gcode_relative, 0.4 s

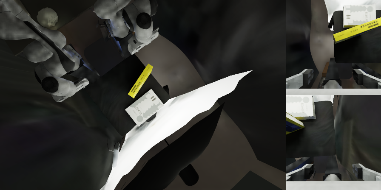R 324 -254 303, -3 -3 -100, -1 -100 3, 78. L 329 250 311, -1 1 -100, 2 -100 -1, 78. Camera 637 26 1209, -6 5 -100, 58 82 0

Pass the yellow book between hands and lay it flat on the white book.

T1 G91 G1 X25.3 Y12.0 Z4.8 A6.0 B2.1 C-7.4 S78.0
T2 G91 G1 X25.0 Y-1.1 Z-13.2 A-1.0 B-2.1 C-9.6 S78.0
